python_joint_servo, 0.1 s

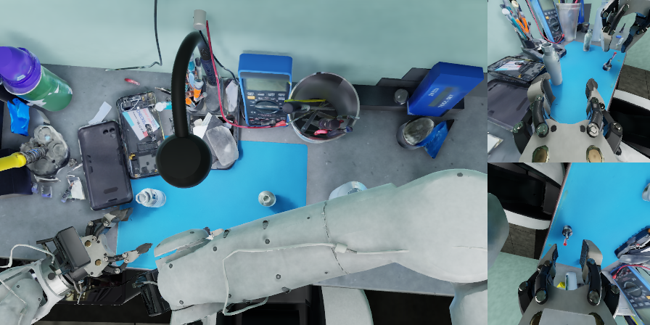R joints 5 -99 -25 -96 -8 -4 69, 214 96 68, 0 0 -100, 93 38 0, 44. L joints 110 -40 -72 -84 85 -32 54, 258 246 50, 52 -85 -10, -85 -52 0, 62. Camera 290 1 890, 11 6 -99, 1 -100 -6
right.servo_j([0.084, -1.721, -0.438, -1.681, -0.143, -0.067, 1.202])
right.gripper.move(0.044)
left.servo_j([1.912, -0.696, -1.261, -1.462, 1.481, -0.558, 0.937])
left.gripper.move(0.062)

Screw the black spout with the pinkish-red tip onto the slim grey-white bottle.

right.gripper.move(0.042)
left.servo_j([1.958, -0.722, -1.302, -1.497, 1.422, -0.514, 0.876])
